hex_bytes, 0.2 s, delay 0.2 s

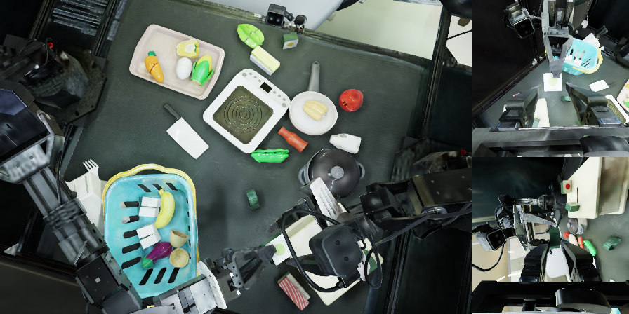R 46 508 -82, 89 29 34, -28 96 -7, 20. L 74 513 -73, -73 59 -35, -47 -7 88, 53. Camera 750, -1 99 14, 100 1 0

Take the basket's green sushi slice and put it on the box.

8017FB7FF800800800DAC7F87F380B7FB7F67ED9B4
